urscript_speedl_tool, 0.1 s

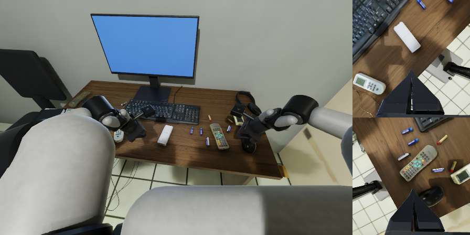R 264 490 369, -34 91 24, 58 0 81, 0. L -142 487 370, 34 91 24, 58 0 -82, 0. Base. Camera 596, 0 72 70, 100 1 0

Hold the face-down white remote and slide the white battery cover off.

speedl(in_tool([0.000, 0.000, 0.000, 0.00, 0.00, 0.00]), a=5) # right
rq_move(255) # right
speedl(in_tool([0.000, 0.000, 0.000, 0.00, 0.00, 0.00]), a=5) # left
rq_move(255) # left
set_base([0.051, 0.000, 0.00])
